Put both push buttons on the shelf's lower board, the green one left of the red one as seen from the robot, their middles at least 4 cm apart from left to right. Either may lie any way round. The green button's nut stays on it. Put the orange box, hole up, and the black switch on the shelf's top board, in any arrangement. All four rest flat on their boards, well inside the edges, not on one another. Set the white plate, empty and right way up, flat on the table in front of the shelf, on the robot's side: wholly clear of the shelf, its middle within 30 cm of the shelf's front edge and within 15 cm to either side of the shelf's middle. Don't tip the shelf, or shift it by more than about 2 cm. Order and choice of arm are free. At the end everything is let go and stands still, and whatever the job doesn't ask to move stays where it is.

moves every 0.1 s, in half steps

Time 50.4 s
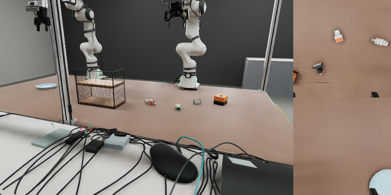C517 R296489657493599490409497541089e344444774 L548487580504600499406505534089e592442686

R482528524502504492460 L516514487498482501500
R466558546503508483460 L530528473497462502500
R443594578504514473460 L550548455492440503500
R431616598502516467466 L564562444491426504500
R426624613499518465482 L570570442489418502500
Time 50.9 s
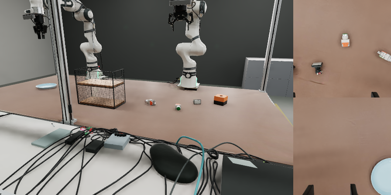C517 R287503666504600495412506548043e342444775 L554493574504600497400504505089e593442685

R430624620496520464491 L574574444488414500500
R439620622491522465500 L572574450487414499500
R443616621488524467500 L574572452485414495500
R446612622485526469500 L576574459485414491500
R448610621482526473500 L577576464485414491500
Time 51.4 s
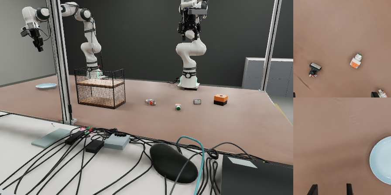C517 R271528689524597491425524561038e338444780 L567507565507600494413503451089e594442683

R449608622479528475500 L577580471485416488500
R450608621477530479500 L580582476484416487500
R450606621475532480500 L580584483485416484500
R450606621475532483500 L581586488486416483500
R450606621472534487500 L580590495487416480500
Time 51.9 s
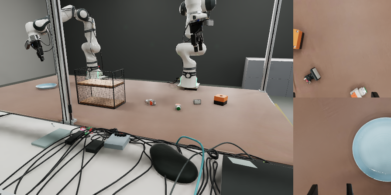C517 R259550713533591474442542570038e335444784 L581524562519598494452504412089e594443681

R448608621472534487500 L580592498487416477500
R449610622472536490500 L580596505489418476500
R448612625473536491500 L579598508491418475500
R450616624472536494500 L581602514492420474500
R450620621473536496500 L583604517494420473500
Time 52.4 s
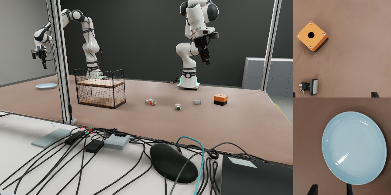C517 R250572738531582451463557573038e325447783 L595543564534594505505504400089e594445673

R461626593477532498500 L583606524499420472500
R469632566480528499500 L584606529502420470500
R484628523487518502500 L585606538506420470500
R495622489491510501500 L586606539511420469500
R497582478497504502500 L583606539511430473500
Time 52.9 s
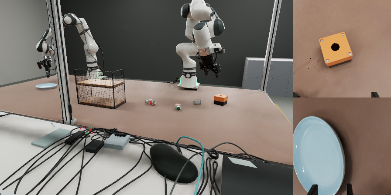C517 R248595749524576439475566571038e310454778 L610565573540587528555502416089e594450660

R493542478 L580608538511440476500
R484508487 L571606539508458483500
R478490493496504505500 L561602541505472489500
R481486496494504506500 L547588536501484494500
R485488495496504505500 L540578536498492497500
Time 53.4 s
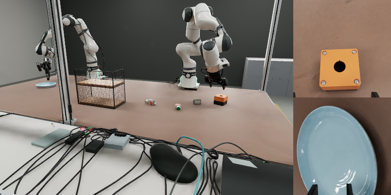C517 R248599747524576439475565572038e307457775 L623586581539582543572502431089e595457648

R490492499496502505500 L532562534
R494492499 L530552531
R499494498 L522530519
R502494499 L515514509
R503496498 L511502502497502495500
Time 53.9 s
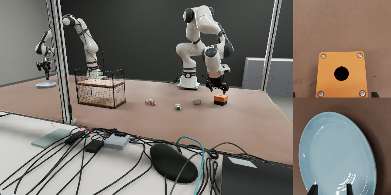C517 R246598747522575438475566571038e307457775 L626594585537582544574502432089e596458646

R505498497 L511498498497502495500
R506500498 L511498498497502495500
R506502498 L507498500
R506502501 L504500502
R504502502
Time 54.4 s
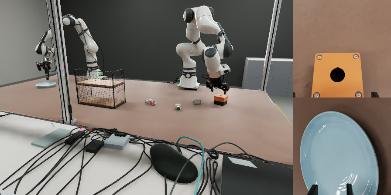C517 R246598746523575438474566571038e307457776 L627594585540581542573500432089e596458646

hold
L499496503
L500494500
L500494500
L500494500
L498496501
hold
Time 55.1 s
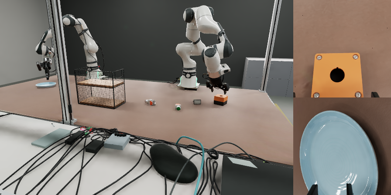C517 R247598746522575438474566571038e307457776 L627594585540582542573499432089e596458647

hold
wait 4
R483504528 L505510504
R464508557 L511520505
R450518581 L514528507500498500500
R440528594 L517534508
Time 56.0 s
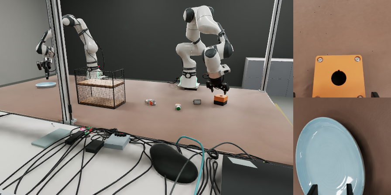C517 R242598752519575437475566571038e305458778 L628595587539582542573500432089e597458647

R459546565501496494500 L517534503
R479562530503492493500 L516532502
R498570497504490492500 L512528497
R507570474504492492500 L510522493
R501552473503494493500 L507518493e486514483
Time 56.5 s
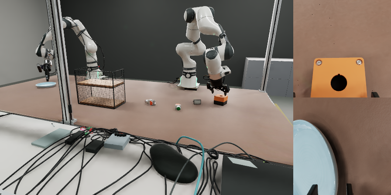C517 R240606757520575437475566571038e299463777 L629598588539582542574500432089e597458647

R496536486502496496500 L506516491e485512484
R489522498 L506516491
R487516502 L500516493
R491514494 L499520496
R495514484 L502522499
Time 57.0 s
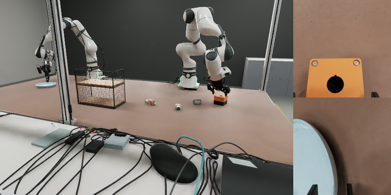C517 R240608755521575437475566571038e297464776 L630599588540581542573499432089e596459645

R501514476 L506524501
R505514468 L508524504
R505518475 L510524508
R506520487 L511526510
R505524497 L512526514
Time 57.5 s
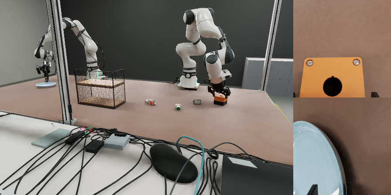C517 R241608751521575437474566570038e297465774 L632604589540581542573499432089e596461643

R503524501 L513526516e490508492
R501524502503500498492 L509518511e487504494
R501524502503498498492 L504510507
R500522500502498499485 L495504503
R497522499502498499492 L491500504
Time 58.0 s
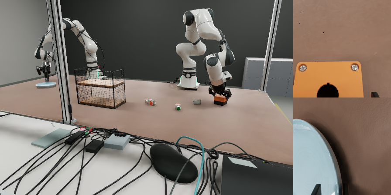C517 R241610751522575437475566571026e297465774 L634607590541581542573498432089e595462642

R497520499502498499484 L491500504499498506492
R497520499502498499491 L493500504499498506492
R494518499502498499478 L495498503501498504460
R494514499502498499487 L498498504501500504460e492498503
R494512499502498499487 L498496501501500502460
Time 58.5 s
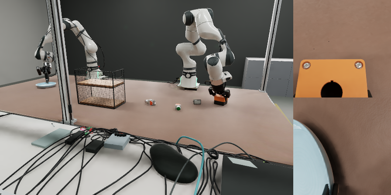C517 R242611751522575438475566571007e296466774 L634607590539582542574499433074e594462642

R500500500500500500494 L500500500
R500500500500500500494
R500498500500500500494
L500500500500500500514
R500472500 L500470500500500500460
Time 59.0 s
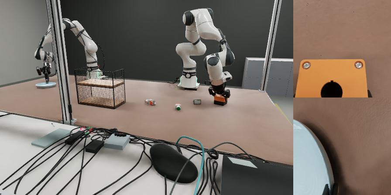C517 R242612751522575438475566571006e296466774 L633607590539582542574499433076e595462642

R499444498 L501440502500500500460
R499416498 L499408503500500500460
R502392499 L499384506500500500460
R510406501 L497402507500500500460
R523430502501500494494 L497432509500502500460
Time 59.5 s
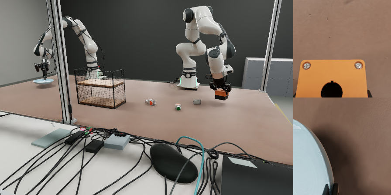C517 R237601750519576437473565571006e301462775 L633595589539582541574499433074e595457648

R529460505502498492494 L499464513
R533480507502498492494 L501484516
R532488508503498491494 L502490513
R529488507503498491494 L502488511
R520484506502498492494 L503486505
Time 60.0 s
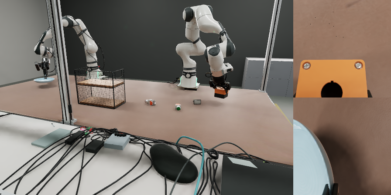C517 R240599751521576438474565571006e303459776 L633593591538582542574500433074e596456650

R513484501 L504486502
R506486501 L504488502
R503492501 L504490499
L504494499
L506498501
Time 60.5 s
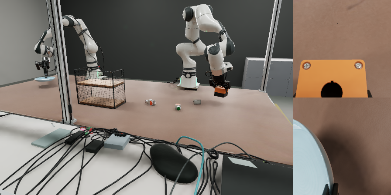C517 R241597751523575438475566571006e305458777 L633592591538582542574500433074e596455651

L506502501
R497504499 L504502499
R497504499
R497504499
R497504499
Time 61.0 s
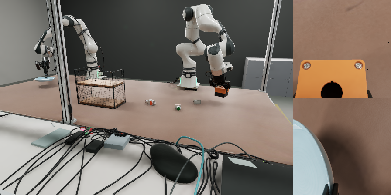C517 R242597751523575438475566571006e305458777 L633592591539582542573500432074e595455652

R497504499
R497504499
R497504499
R497504499
R497504499
R497504499
R497504499
R497504499
R524508482500492500494 L460496505500514500490
R550510463502486499494 L421492511500528500490
R581514442502478499494 L368484522500546500490
R605518431502472499494 L332476532498558501490
R619516426503470501494 L317470539497562502490
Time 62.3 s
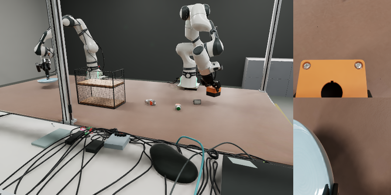C517 R252600742532574441470567568006e306458773 L615591592549581533555500417074e591452656

R626512427501468502494 L318466543497564502490
R629506427502468503494 L325464543497564502490
R629500430501468504494 L331466542498564504490
R629498434501470504494 L333466540498564504490
R630498436499470506494 L333468538499566503490
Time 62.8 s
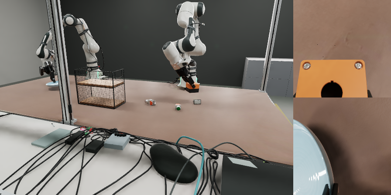C517 R275604726545574450459567562006e312457768 L579585598557582508516499401074e584447669

R631498438499472506494 L333466538501568502490
R631498440497474507494 L334466535503568501490
R631496440497476507494 L336464534503570501490
R630496439496478508494 L335460529504570499490
R631494438496480508494 L332456524504568499490
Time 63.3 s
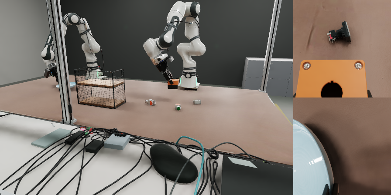C517 R300606713554574461448566554006e319455763 L545580606554582482472498404074e579446677

R631492440494482506494 L327454520503568498490
R633492444493484507494 L326454519503568498490
R631490448493486507494 L324456520504568495490
R630490450494486509494 L322460521504566495490
R630488453494488509494 L321466519504566492490
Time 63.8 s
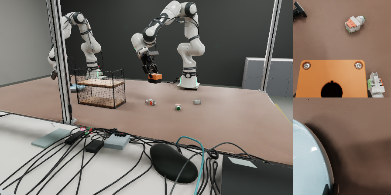C517 R326607700559574468441567546006e327453758 L512570612539583459433495426074e575446680

R631486455494488509494 L318470519504566492490
R631484459493488507494 L316472518504566492490
R631484462494490506494 L313472518504564492490
R629484463494492506494 L309472518504564492490
R627482464496492508494 L306470518506566494490
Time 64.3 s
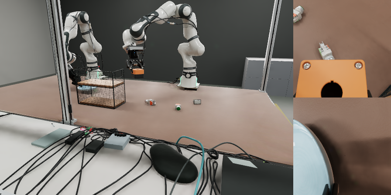C517 R353606690562574472437567538006e336453755 L479562618520581445408497461074e567449679

R627480464496494508494 L304472519506566494490
R626478463496496508494 L304472519504566495490
R627476460494498506494 L303470517504566495490
R626476458494498506494 L301470518504566495490
R626476458496500505494 L301470518504566495490
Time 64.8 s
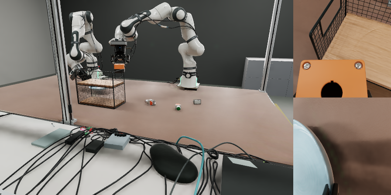C517 R379603683562574475433567532006e346452753 L445553623497581441400499503074e557455676

R622480460497502507494 L301480504505562497490
R621484461499502506494 L301490489505560497490
R616494465 L327516458505546497490
R610504466499502506494 L350540431503534498490
R586526470 L382564408504520499490
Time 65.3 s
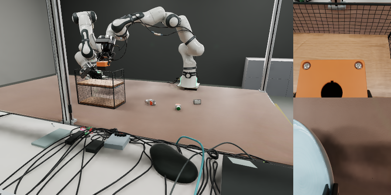C517 R404599677562575475431567528006e353453751 L417550621480581445406500535074e545466670

R565542474 L404578393504512499490
R540552481501506502494 L423576393504506499490
R521556484 L433570398
R505552489 L448556424
R496546491498504504494 L459546445
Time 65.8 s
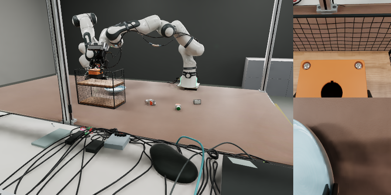C517 R412606675562574476432567530006e355459743 L407561605479582446407500537074e535482663

R493536493496504505494 L469538463
R491528494496504505494 L475532473
R489520495496504505494 L481524479
R491514497497504507494 L483518482
R491508497497504507494 L487512484
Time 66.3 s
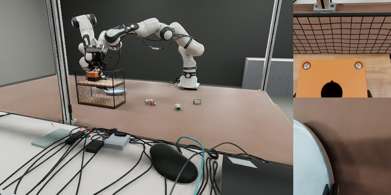C517 R412610674562574475432567530006e355462739 L405565603478582447407500537074e533486662

R492506498499502506494 L487510484
R492506498499502506494 L489512483
R491506501499502506494 L489512483
R491506501 L491514487
R496504501 L492512491
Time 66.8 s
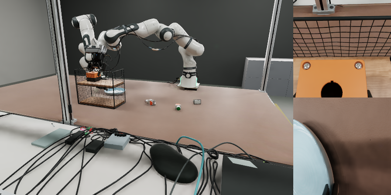C517 R411611674561575475431566530006e355462739 L404566602478582447408500538074e532488662

R497502499 L495508496
R498502501
L499498503
L502498506
L502498506
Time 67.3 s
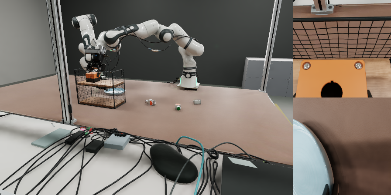C517 R411611674560576474430565530006e356462739 L403566601478582447408500538074e531490661

L502498503
L504498502
L504498502
L504498502
L504498502
L504498502
L504498502
L504498502
L504498502
L504498502
L504498502
L504500502
L504500502
L504502502
L506502501
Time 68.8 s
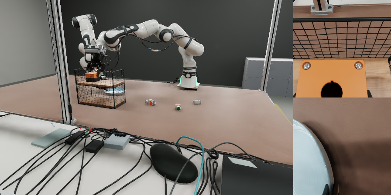C517 R411611674560576474430565530006e356462739 L403566601477582447408499538074e531489662

R500500500500500500514 L506502501502500499515
R500500500500500500513 L504502499502500499515
R500500500500500500513 L504502499500500500515
L504502499500500500510
L504502499
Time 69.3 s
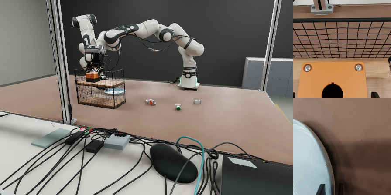C517 R411611674560576474430565530020e356462739 L403566601478582447408499538089e531489661

L503504501
L503504501
hold
hold
hold
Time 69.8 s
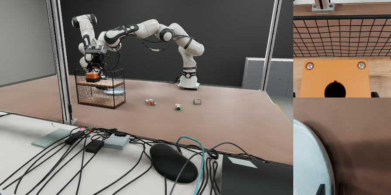C517 R411611674560576474430565530020e356462739 L404566601478582447408500538089e532489661

hold
R486486507 L499484510
R472472511 L505470518
R442442524500500500525 L509458528
R417414538500500500525 L514452532
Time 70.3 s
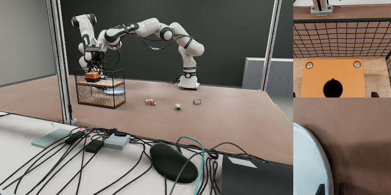C517 R408609673560576474430565529027e355460742 L403562603477582447408499539089e533486662

R391386550501500497524 L522440541
R375366558502500499511 L528432546
R363356564 L554418541501500497500
R356352566 L577404533501504497500
R358354567 L617412495502514499485
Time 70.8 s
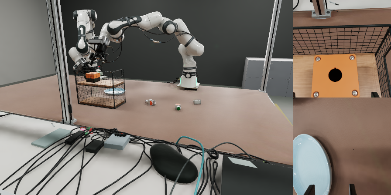C517 R385588677560575473430566528045e352447765 L408548611474582448409498542088e541474665

R358358567 L650424459500524500485
R374378564 L675444431500528500486
R391396560 L690460421498528501500
R434434548507502500500 L694472428496520501500
R467468541507500500500 L688478441494512502500
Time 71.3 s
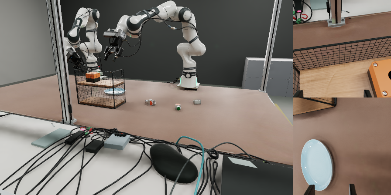C517 R363567682561574470431567527045e353442787 L438538595465581452416496554074e565454667

R491492534508500502500 L686488455489498502500
R499504532511498502500 L679494463488488503500
R499504527511498502500 L678506469486478504500
R498502526509498503500 L676512468484468505500
R499498520508500502500 L674524470482462505500
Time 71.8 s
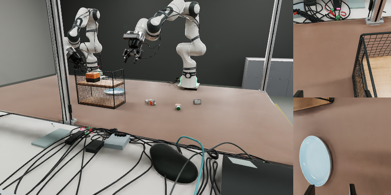C517 R363567685561575473431566529045e354442789 L474542587471577444410498544074e580445679

R497496514 L667532474480460506500
R497494509 L659542477482460505500
R496494505 L654548480484460505500
R497496502 L650554480488464503500
L649558476489468502500
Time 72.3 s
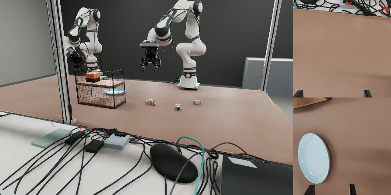C517 R363566686560576474431565530045e355442791 L506557585487573433402499519074e586443686

L644564475491474501500
L641570474494480502500
L635576476498486501500
L626584477501492502500
L613598471505498504500
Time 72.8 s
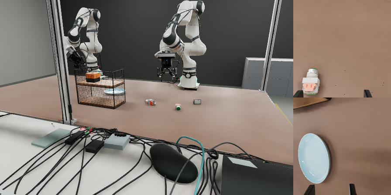C517 R363566687560576474431565530045e355442791 L537574584497573432400501506074e589443683

L601612465507500503500
L574618452509502503500
L551620443507502503500
L518614426505504504500
L497606411
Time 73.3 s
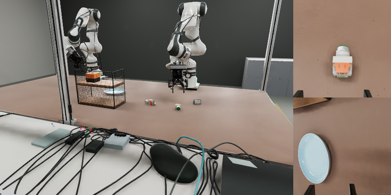C517 R363566687560576474431565530045e355442791 L555595583498578437400501504074e589447668

L481574417498504504500
L474546428495504503500
L472518439492504503500
L475498447491506504500
L477490450491506504500
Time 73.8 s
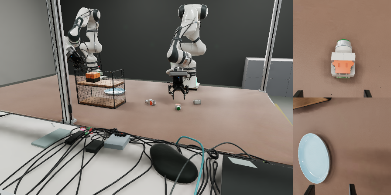C517 R363566687560576474431565530045e355442791 L555603579497579439400500504074e588452657

L478490452491506504500
L481494460492504503500
L485502474
L490508488
L493510497
